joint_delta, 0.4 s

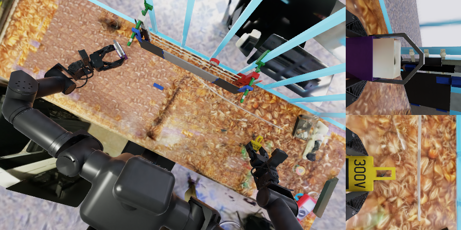R joints 14 -137 39 -127 -119 -11 -1, 368 -452 77, 47 4 -88, 8 -100 0, 62. L joints 68 96 5 -87 85 -53 -21, 425 444 57, 83 -47 -32, -49 -87 1, 68. Camera 295 32 996, -1 -1 -100, 52 -86 0

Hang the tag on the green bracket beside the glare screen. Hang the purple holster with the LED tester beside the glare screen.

R463510541447537434464458 L180509182440478490561459
